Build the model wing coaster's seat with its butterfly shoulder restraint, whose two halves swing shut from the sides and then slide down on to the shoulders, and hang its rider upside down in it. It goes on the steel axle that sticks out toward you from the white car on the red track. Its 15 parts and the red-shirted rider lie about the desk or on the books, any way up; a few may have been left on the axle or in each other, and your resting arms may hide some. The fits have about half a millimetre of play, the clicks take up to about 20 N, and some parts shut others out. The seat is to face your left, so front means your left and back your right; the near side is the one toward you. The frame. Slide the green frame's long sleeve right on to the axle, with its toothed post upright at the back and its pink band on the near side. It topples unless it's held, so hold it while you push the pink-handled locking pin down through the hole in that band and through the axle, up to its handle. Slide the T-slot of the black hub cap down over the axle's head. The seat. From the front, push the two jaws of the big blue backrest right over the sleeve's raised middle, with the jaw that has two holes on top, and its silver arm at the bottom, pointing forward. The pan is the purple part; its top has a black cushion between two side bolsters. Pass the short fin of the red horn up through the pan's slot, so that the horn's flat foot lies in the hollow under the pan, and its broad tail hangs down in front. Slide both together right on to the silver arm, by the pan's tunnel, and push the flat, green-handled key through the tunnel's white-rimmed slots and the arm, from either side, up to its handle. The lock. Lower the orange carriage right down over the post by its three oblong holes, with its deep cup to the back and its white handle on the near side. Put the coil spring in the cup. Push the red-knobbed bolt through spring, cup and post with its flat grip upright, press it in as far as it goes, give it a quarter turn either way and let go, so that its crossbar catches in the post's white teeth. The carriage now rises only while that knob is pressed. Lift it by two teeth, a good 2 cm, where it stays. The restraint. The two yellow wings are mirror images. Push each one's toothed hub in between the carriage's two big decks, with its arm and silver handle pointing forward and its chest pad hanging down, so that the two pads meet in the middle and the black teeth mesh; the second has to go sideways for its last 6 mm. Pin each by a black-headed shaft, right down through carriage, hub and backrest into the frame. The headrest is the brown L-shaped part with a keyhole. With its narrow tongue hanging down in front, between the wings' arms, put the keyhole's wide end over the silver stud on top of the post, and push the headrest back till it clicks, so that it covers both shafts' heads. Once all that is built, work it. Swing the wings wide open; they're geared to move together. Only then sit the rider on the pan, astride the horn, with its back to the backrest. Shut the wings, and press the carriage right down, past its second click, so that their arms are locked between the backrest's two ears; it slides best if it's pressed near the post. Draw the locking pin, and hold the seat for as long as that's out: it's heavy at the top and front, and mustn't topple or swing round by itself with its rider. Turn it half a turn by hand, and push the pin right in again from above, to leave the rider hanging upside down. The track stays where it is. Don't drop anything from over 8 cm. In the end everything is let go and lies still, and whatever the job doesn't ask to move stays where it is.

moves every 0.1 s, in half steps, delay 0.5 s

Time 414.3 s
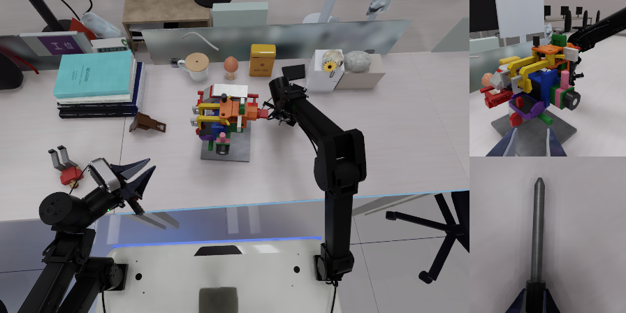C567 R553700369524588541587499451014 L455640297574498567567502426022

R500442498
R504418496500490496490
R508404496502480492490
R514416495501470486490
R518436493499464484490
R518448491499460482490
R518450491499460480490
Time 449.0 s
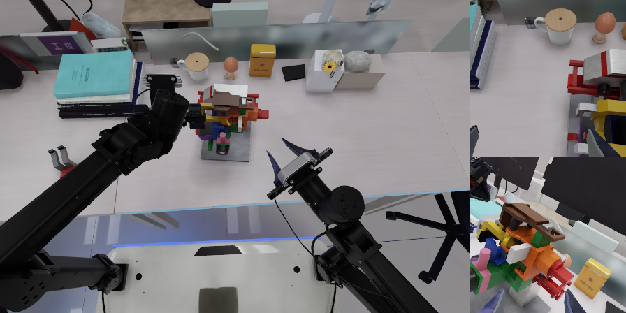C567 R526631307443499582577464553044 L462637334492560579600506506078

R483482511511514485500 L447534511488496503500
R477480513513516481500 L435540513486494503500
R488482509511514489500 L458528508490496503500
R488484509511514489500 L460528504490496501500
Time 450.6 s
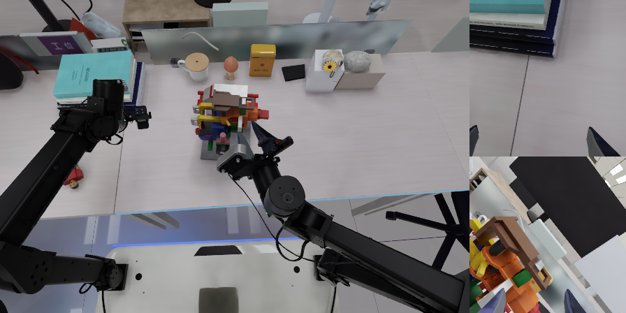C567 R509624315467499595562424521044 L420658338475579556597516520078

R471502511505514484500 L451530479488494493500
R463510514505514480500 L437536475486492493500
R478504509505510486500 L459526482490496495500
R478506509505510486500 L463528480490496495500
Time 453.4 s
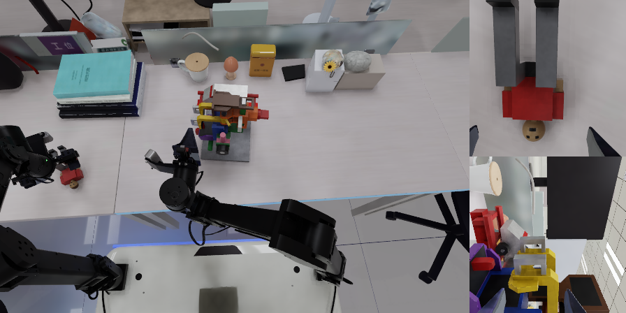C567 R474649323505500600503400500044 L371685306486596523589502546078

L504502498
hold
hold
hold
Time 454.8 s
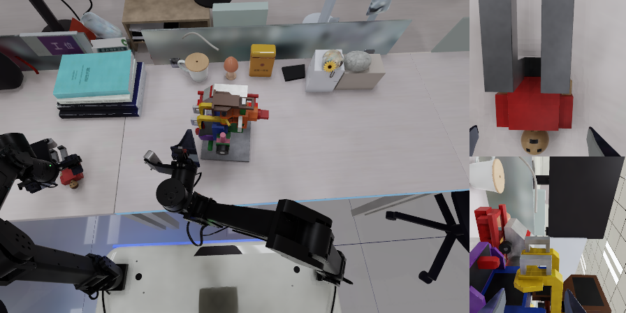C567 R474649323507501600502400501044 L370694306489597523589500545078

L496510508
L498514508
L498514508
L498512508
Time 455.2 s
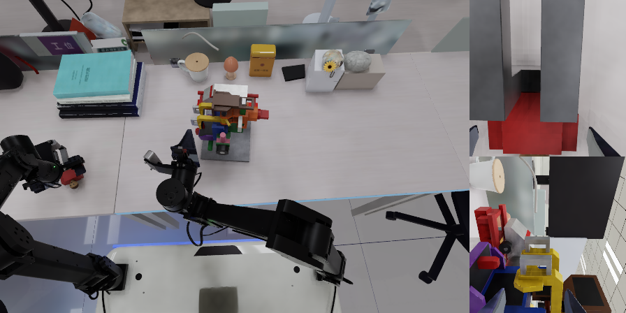C567 R474649323507501600502400501044 L370697306489597523589500545078

L498506506502500502460
L498500504502500502460
L498498504502500502460
L498498504502500502460
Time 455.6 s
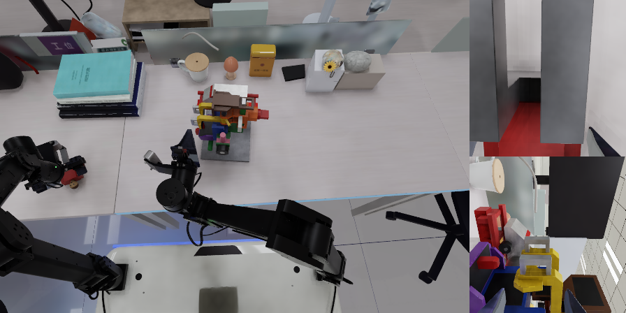C567 R474649323507501600502400501044 L369700307489597523589500545078

L498498504502500502460
L498498504502500502460
L498498504
L498498504
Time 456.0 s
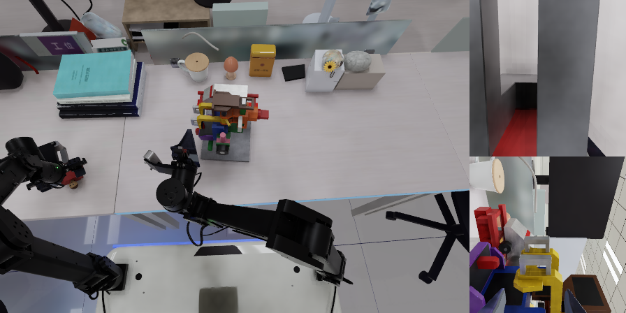C567 R474649323507501600502400501044 L369701307489597523589500545062

L496498502
hold
hold
hold
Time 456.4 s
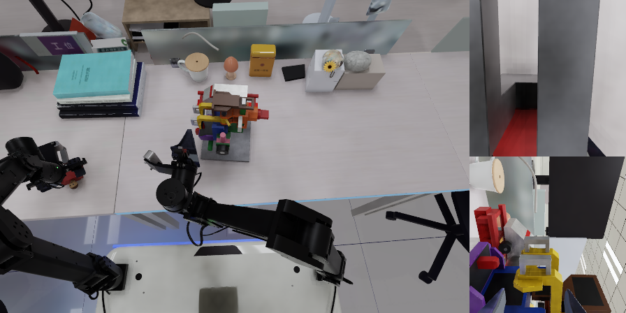C567 R474649323507501600502400501044 L369701307488597523589500545062

R501502516500500498500
R502502530500498496500
R500506536
R500510534500498494500
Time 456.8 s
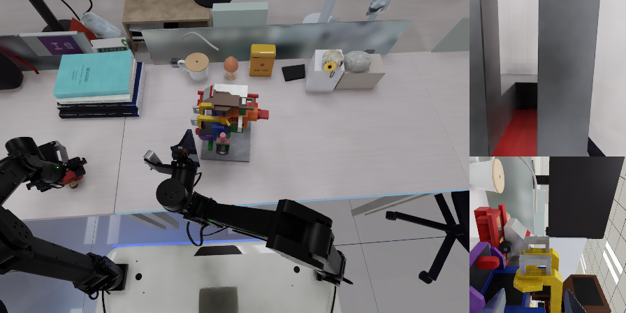C567 R474649323507501600502400501044 L369701307488596524589500545062

R497512520500498494500
R495510516
R495506516
R497504518
R497506518
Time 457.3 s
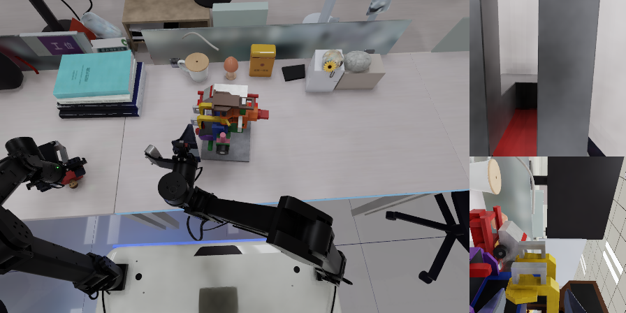C567 R475648328507501600502400500044 L369701307488596524589500545062

R499508520
R497510518
R497510512498498496460
R498510506498498496460
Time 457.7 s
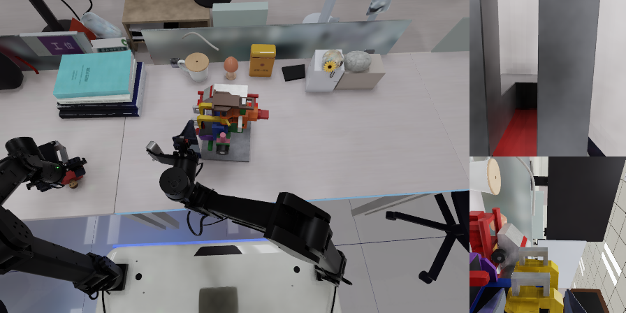C567 R474648330506500600501400500044 L369701307488596524589500545062

R498508504498500498471
R498508504500500498471
R498508504500500498471
R498506504
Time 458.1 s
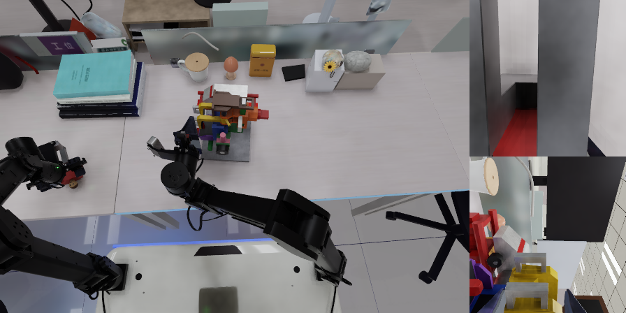C567 R475649333506500600501400500030 L369701307488596524589500545062

R498506502
R498506502
R498504502
R498504500
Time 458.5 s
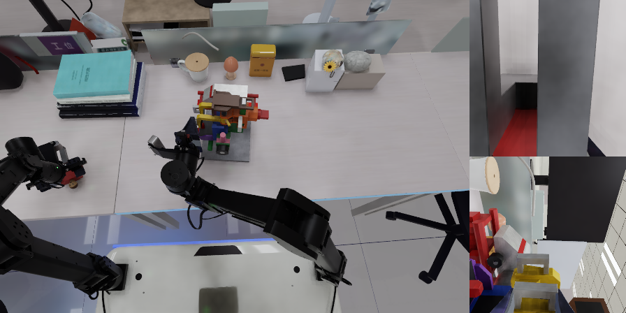C567 R475649333507500600500400500030 L369701307488596523589500545062

R498504500
hold
R498500494500490502490
R499498486500482504490
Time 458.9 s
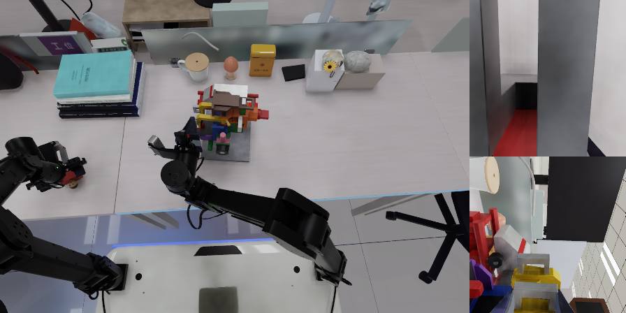C567 R475649333507500600499400500030 L369701307488596523589500545062

R499496478500472506490
R499494474500468506490
R499494472502466504490
R501496472502464504490
R503496472502462502490
R506498470502462502490
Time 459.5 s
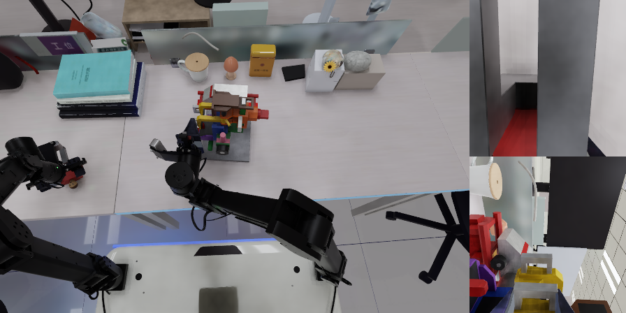C567 R475650331494501600500400501030 L369701307488596523589500545062

R508498470502462502490
R509498472502462500490
R511498475502462500490
R513500475502464500490
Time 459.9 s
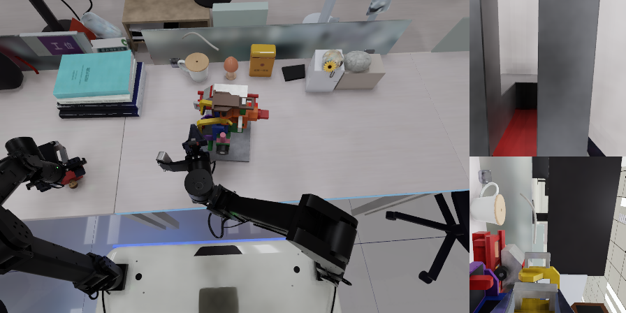C567 R476649326473500596501400501030 L369701307488596523589500545062

R513500473502462500490
R515498473500462500490
R515500477500464500490
R515500481500470500490
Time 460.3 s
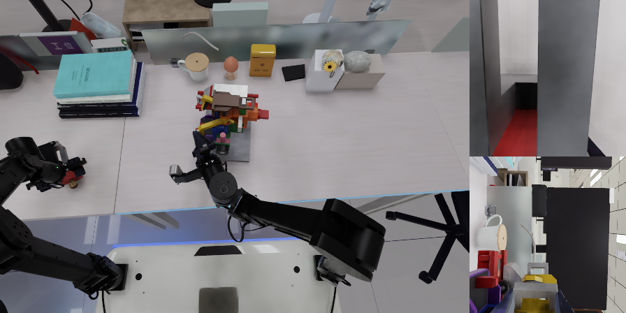C567 R477649321450499586502400500030 L369701307488596523589500545062

R511500485500478500490
R511500487500480500490
R511500489500480500490
R511500489500482500490
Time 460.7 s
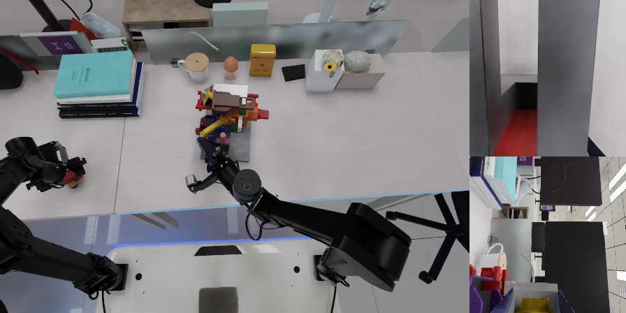C567 R480649317428499570502400500030 L369701307488596523589500545062

R511500491500484500490
R511500491500484500490
R506500492500490500490
R502500494
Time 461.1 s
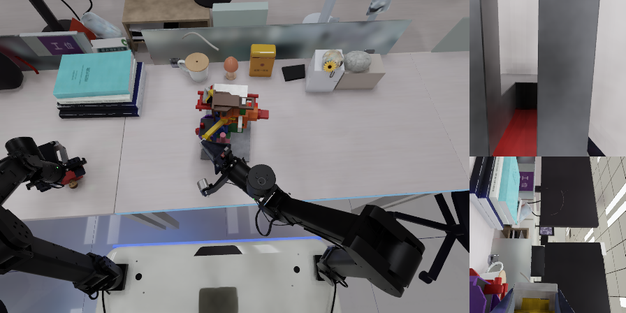C567 R482649315420499560502400500030 L369701307488596523589500545062

R502498496
hold
hold
hold
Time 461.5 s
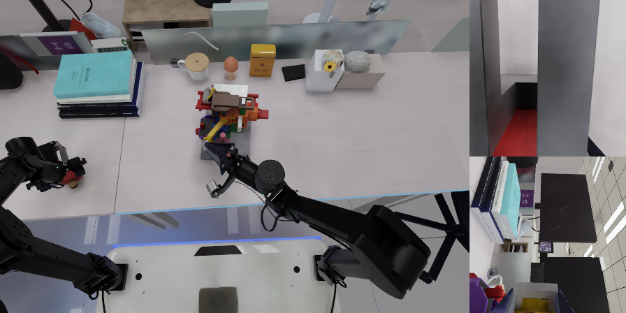C567 R484649313415498552502400500030 L369701307488596523589500545062

hold
hold
L502472500
L502444500
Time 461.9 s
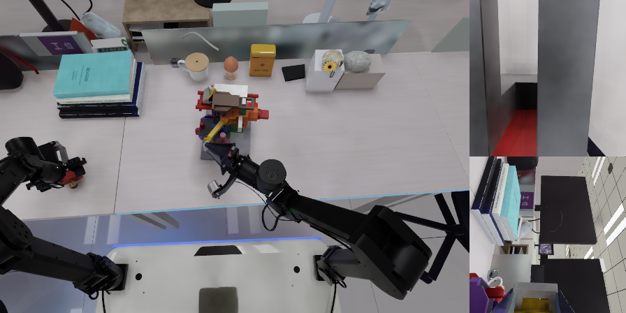C567 R484649313415499552502400500030 L369701307488596523589500545062

L519430515504496492490
L537434528505494482490
L556460537506492470490
L564478539506488466490
L553494529501488472490
